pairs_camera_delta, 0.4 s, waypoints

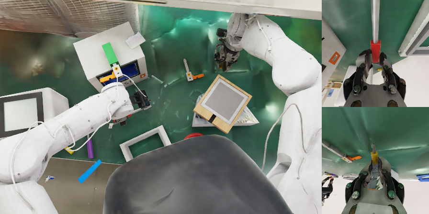R 260 -175 1042, -11 41 91, 99 14 5, 14. L -167 42 982, -12 25 96, 40 90 -18, 21. Camera 1038, 0 -21 -98

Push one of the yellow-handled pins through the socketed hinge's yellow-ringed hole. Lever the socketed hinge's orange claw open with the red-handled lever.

R: position x=-87 y=+6 z=-50 rotation rx=-11.3 ry=-13.8 rz=+19.0 grip=-14 | L: position x=-101 y=-3 z=-109 rotation rx=+1.8 ry=+1.7 rz=+2.7 grip=-21
